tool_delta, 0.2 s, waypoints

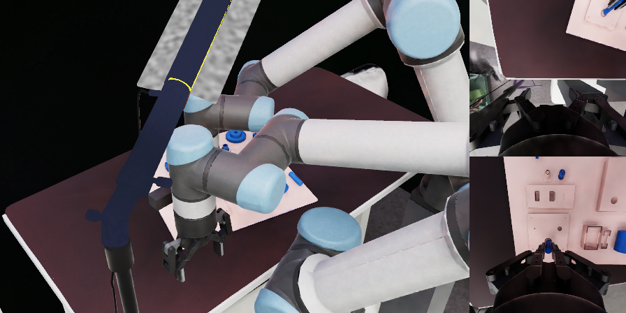R -76 860 955, 0 100 0, 90 0 44, 14. L -71 775 667, 1 100 0, 75 -1 66, 85. Camera 925, 0 61 79, 100 1 0

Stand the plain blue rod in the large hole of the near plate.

R500501505500500505486 L500500500
